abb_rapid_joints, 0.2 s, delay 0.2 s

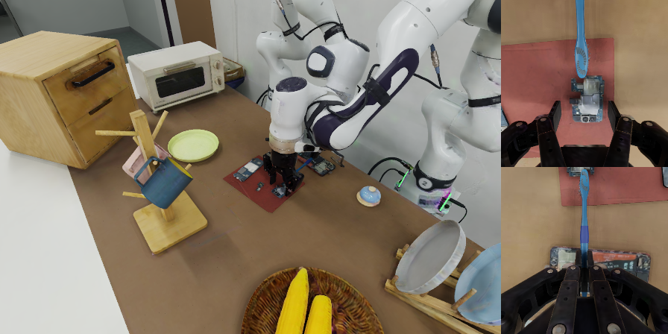R joints 30 10 32 -125 -33 138 83, 304 126 58, 34 3 -94, 10 -99 1, 9. L joints -17 8 -15 -132 1 139 147, 466 144 16, 0 -2 -100, -9 100 -2, 63. Camera 898 574 638, -44 -60 -67, -80 59 0
T_ROB_R: MoveAbsJ [30.1,10.4,32.4,-125.1,-33.2,138.1,82.5], vmax, fine, tool0;
T_ROB_R: g_MoveTo 8.7;
T_ROB_L: MoveAbsJ [-16.9,7.8,-15.0,-131.8,0.7,139.1,146.6], vmax, fine, tool0;
T_ROB_L: g_MoveTo 62.8;

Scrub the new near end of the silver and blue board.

T_ROB_R: MoveAbsJ [29.8,13.8,31.2,-122.1,-35.6,138.7,81.5], vmax, fine, tool0;
T_ROB_R: g_MoveTo 0.0;
T_ROB_L: MoveAbsJ [-16.6,8.2,-14.6,-130.2,1.7,137.2,146.9], vmax, fine, tool0;
T_ROB_L: g_MoveTo 62.4;
